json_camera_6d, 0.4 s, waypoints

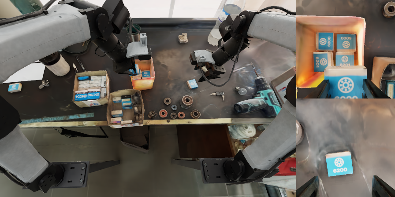R 223 -108 565, -40 43 81, -14 -90 41, 62. L -58 -116 506, 38 30 87, 16 91 -38, 37. Camera 548, 2 -41 -91
{"right": {"position": [0.223, -0.108, 0.565], "rotation": [-0.904, -0.052, -0.424, -0.139, -0.903, 0.406], "gripper": 0.062}, "left": {"position": [-0.058, -0.116, 0.506], "rotation": [0.910, -0.287, -0.299, 0.161, 0.909, -0.384], "gripper": 0.037}}

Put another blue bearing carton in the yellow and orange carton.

{"right": {"position": [0.233, -0.102, 0.568], "rotation": [-0.873, 0.026, -0.486, -0.242, -0.890, 0.387], "gripper": 0.062}, "left": {"position": [-0.046, -0.116, 0.515], "rotation": [0.909, -0.262, -0.324, 0.118, 0.907, -0.404], "gripper": 0.033}}
